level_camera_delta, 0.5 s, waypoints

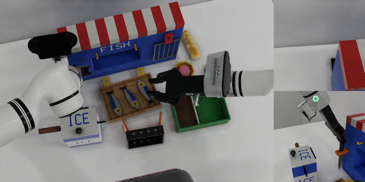R 41 850 303, -88 46 13, 14 1 99, 26. L -162 882 362, -8 87 49, 98 -1 19, 10. Camera 1032, 0 95 33, 100 0 0

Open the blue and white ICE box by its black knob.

R500500500500500500501 L500500500500500500511
